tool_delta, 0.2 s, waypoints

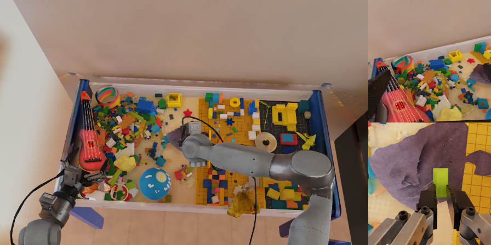R 43 1231 511, -3 91 42, 100 -1 8, 15. L -271 983 369, 30 30 91, 95 0 -31, 100. Camera 1283, 2 90 44, 100 -2 0

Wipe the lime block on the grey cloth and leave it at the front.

R466494482501497502485
